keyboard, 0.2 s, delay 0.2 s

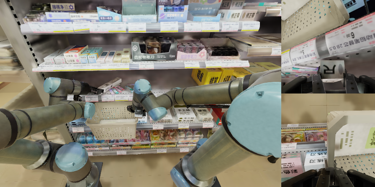R -31 586 629, -13 91 40, -99 -12 -3, 4. L -275 470 735, 45 54 71, -85 0 53, 37. Camera 1316, 0 56 83, 100 1 0

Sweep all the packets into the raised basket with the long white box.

R> d11 w1 x4 L> d12 x37
